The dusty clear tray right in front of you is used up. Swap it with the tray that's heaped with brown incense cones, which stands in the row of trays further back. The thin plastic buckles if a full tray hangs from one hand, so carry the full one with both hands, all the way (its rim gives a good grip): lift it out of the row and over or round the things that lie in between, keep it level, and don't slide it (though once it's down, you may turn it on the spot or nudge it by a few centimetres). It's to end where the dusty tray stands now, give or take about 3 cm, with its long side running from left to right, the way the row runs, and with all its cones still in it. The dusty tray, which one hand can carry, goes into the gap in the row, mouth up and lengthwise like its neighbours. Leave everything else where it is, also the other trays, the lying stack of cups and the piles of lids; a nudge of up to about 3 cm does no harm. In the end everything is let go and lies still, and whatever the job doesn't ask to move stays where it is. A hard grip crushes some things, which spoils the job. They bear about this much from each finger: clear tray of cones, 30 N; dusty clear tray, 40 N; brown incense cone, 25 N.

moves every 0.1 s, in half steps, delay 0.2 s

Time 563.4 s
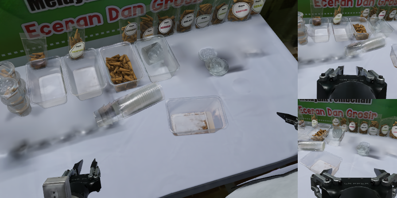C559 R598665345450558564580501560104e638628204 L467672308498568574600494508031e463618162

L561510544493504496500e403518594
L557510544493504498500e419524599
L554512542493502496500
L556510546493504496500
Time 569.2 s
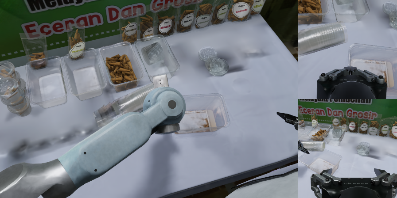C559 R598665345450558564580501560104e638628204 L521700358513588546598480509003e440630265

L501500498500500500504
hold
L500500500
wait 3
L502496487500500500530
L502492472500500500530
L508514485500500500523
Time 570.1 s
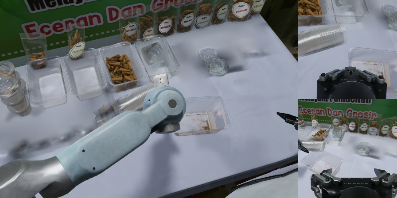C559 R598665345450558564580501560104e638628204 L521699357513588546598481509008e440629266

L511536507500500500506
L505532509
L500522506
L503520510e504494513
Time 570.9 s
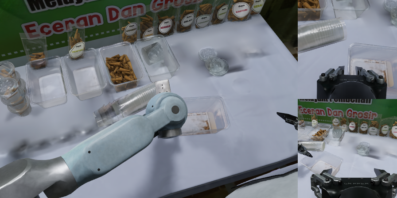C559 R598665345450558564580501560104e638628204 L523706357513588545598481509026e441629267

L501500502500500500488
L501500502500500500491
L501500502500500500493
L500500500500500500495
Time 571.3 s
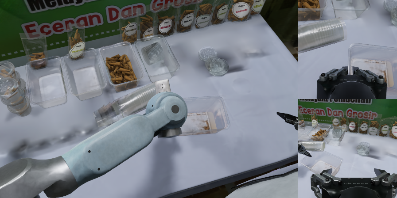C559 R598665345450558564580501560104e638628204 L523706358513588545598481509009e441629267

hold
hold
hold
hold
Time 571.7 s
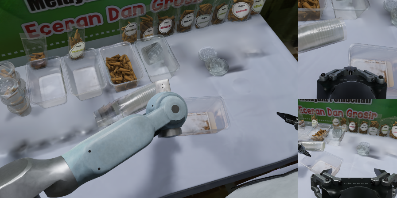C559 R598665345450558564580501560104e638628204 L523706358513588545598481509003e441629267

L500492500500500500504
L500484500
L501468502
L501460502
L501472504
L501490502
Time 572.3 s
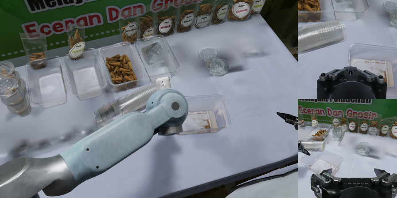C559 R598665345450558564580501560104e638628204 L523701358513588545598481509003e440628268

hold
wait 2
L482498489
L464498477500496500500
L451500469
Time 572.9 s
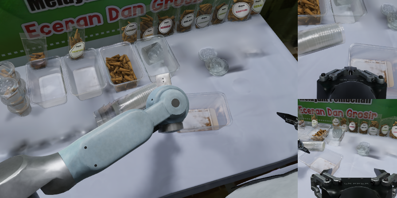C559 R598665345450558564580501560104e638628204 L521699357513588545598481509003e438626266

L450500465500494500500
L444498465500494500500
L445496464501494498500
L444498465502494499500
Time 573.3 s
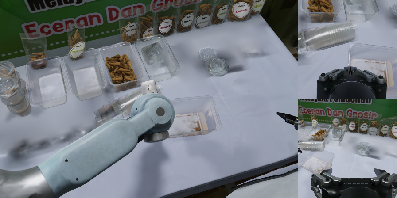C559 R598665345450558564580501560104e638628204 L510699350511588546597481513003e432623257

L445500464500494500500
L447498464500494500500
L444498465500494500500
L445498464500494500500
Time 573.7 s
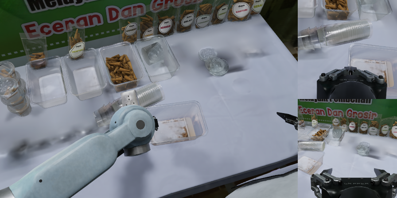C559 R598665345450558564580501560104e638628204 L498699343509588547597481518003e425618246

L444498465500494500500
L445498464500494500500
L444498465500494500500
L445498464500494500500e486472439
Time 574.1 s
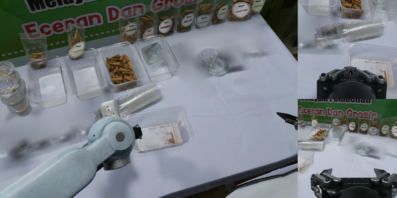C559 R598665345450558564580501560104e638628204 L485699336507588547596481522003e420611235

L442498465500494500500e490470440
L445500462499494498500
L441500463500494500500
L444506465501494502500
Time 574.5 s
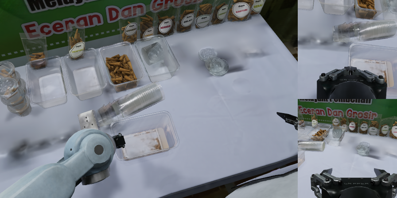C559 R598665345450558564580501560104e638628204 L473698329505588547595480526003e417604224

L444512467500492500500
L460526470500494500500
L466536477501494502500
L485534484
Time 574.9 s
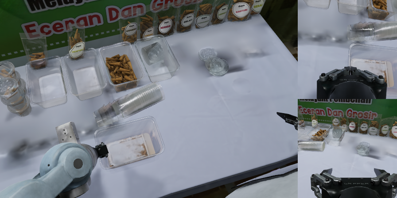C559 R598665345450558564580501560104e638628204 L463700323503588548593481530003e416597216

L491528490
L499516498499500498519
L501508498498500499519
L499504498498500501514
